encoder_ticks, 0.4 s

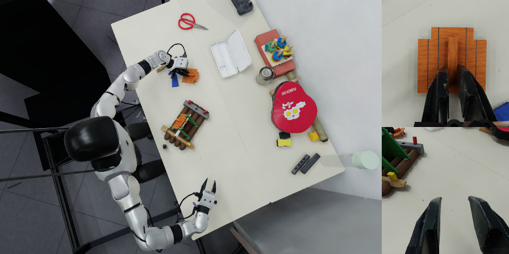R joints -23 -90 52 14 80 -26 51, 294 -250 120, 59 72 -37, 77 -64 0, 29. L joints -59 52 -67 72 -61 -1 -55, 398 281 25, 61 -45 -66, -59 -81 0, 9. Camera 240 -160 1040, 7 17 -98, 93 -37 0
1791,1028,2643,2205,2958,1752,2625,29,1377,2645,1286,2868,1359,2034,1427,9

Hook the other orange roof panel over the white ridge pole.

1791,1028,2643,2205,2958,1752,2625,29,1375,2655,1277,2852,1363,2043,1428,0
